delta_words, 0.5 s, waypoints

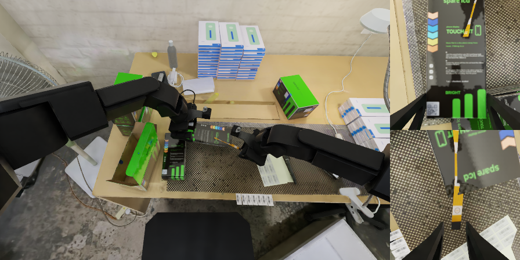R 172 568 233, -33 93 16, 43 -1 90, 29. L -8 542 307, 40 91 -6, -16 1 -99, 77. Base. Camera 647, 1 87 50, 100 -1 0

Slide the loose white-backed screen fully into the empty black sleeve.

R left 7 up 2 away 1 tipleft 1 open 1 L right 1 up 2 tipaway 0 close 17 B500500500
